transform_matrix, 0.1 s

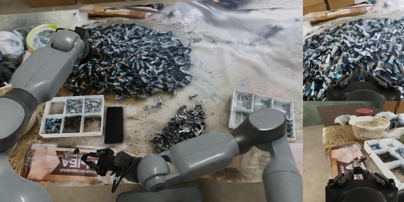R 340 280 109, 33 79 -52, 92 -38 0, 21. L 777 204 145, 53 -25 -81, -42 -91 1, 14. Camera 127 61 931, 46 -5 -89, -11 -99 0
right matrix: 0.200 0.924 0.325 0.340 0.479 -0.382 0.790 0.280 0.855 -0.003 -0.519 0.109; gripper: 0.021
left matrix: 0.735 -0.421 0.531 0.777 -0.337 -0.907 -0.253 0.204 0.588 0.007 -0.809 0.145; gripper: 0.014

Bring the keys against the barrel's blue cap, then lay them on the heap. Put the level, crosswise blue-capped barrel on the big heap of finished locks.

right matrix: 0.234 0.876 0.422 0.420 0.414 -0.483 0.772 0.282 0.880 -0.006 -0.475 0.109; gripper: 0.000
left matrix: 0.735 -0.422 0.531 0.777 -0.338 -0.907 -0.253 0.204 0.589 0.006 -0.808 0.145; gripper: 0.000
